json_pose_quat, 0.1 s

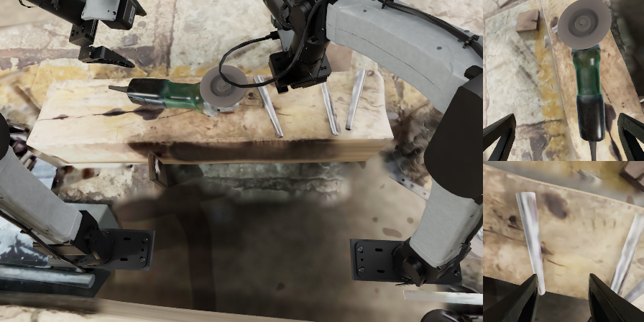R 345 -73 232, 8 5 -100, 31 -95 -2, 50. L 375 231 336, 8 -59 -80, -97 15 -21, 98. Camera 14 9 787, 28 3 -96, 4 -100 -2
{"right": {"position": [0.345, -0.073, 0.232], "rotation": [0.017, -0.986, -0.157, -0.043], "gripper": 0.050}, "left": {"position": [0.375, 0.231, 0.336], "rotation": [0.164, 0.592, -0.741, 0.270], "gripper": 0.098}}

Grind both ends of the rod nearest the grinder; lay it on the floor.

{"right": {"position": [0.339, -0.057, 0.213], "rotation": [0.059, -0.984, -0.164, -0.028]}, "left": {"position": [0.361, 0.227, 0.300], "rotation": [0.175, 0.615, -0.740, 0.211]}}
